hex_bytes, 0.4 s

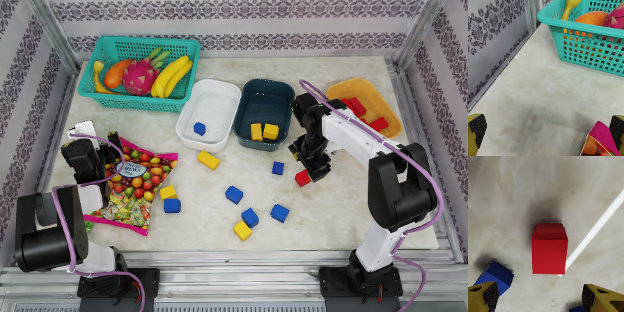R 188 876 461, -2 100 0, 50 1 -87, 59. L -409 845 534, -32 36 88, 94 4 33, 93. Camera 953, -1 87 49, 100 1 0

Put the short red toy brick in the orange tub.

7F17FB8018008008005ED800800800800800800000
